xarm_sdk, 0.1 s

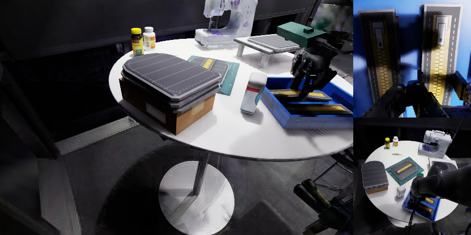R 461 -42 28, -2 -1 -100, 84 -54 -1, 43. Camera 289 508 273, 64 -44 -63, -54 -84 4
arm.set_servo_cartesian([461.4, -41.5, 27.6, -179.5, 1.1, 57.6])
arm.set_gripper_position(421)

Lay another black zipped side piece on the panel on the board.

arm.set_servo_cartesian([462.8, -42.4, 72.4, -179.8, 0.9, 57.4])
arm.set_gripper_position(28)
